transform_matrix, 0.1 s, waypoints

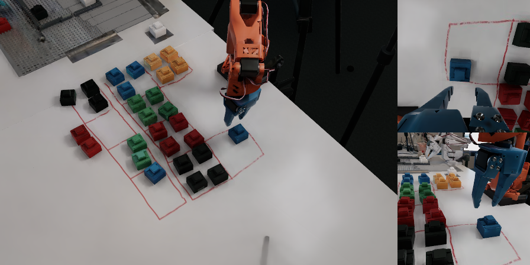R 111 121 58, 1 -2 -100, 100 -1 1, 27. Camera 533 525 838, -36 -45 -82, -79 61 1
matrix: 0.006 1.000 0.011 0.111 1.000 -0.006 -0.020 0.121 -0.020 0.011 -1.000 0.058; gripper: 0.027

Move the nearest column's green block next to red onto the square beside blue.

matrix: -0.065 0.997 0.029 0.151 0.998 0.065 -0.011 0.065 -0.013 0.028 -1.000 0.066; gripper: 0.028
